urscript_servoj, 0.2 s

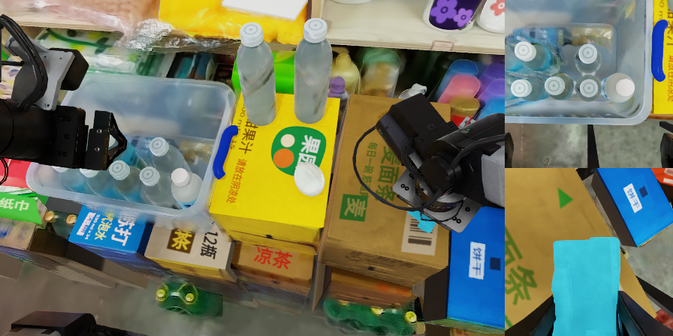R joints 36 107 68 -46 21 67, 314 -159 42, 27 -25 -93, -53 -84 7, 37. L joints 7 64 63 -62 4 6, 259 335 209, 46 0 -89, 0 -100 1, 97. Camera 63 30 590, 43 17 -89, 19 -98 -10
servoj([0.6276, 1.8747, 1.1803, -0.8020, 0.3674, 1.1607]) # right
rq_move(160) # right
servoj([0.1293, 1.1217, 1.1059, -1.0876, 0.0611, 0.1113]) # left
rq_move(3) # left

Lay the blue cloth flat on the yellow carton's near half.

servoj([0.6284, 1.8130, 1.2432, -0.8479, 0.3850, 1.1593]) # right
rq_move(171) # right
rq_move(0) # left
